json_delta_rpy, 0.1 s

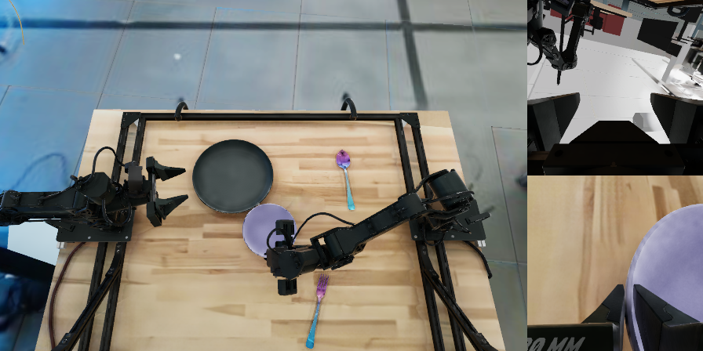R -109 10 66, 14 69 -71, 98 1 19, 7. L 40 226 217, 23 -97 5, 94 21 -26, 80. Camera -295 26 1030, 40 0 -91, 0 -100 0

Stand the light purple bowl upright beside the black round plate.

{"right": {"position": {"x": -0.3, "y": -0.2, "z": -1.8}, "rotation": {"roll": 0.1, "pitch": 0.1, "yaw": -0.9}, "grip": 0.00}}
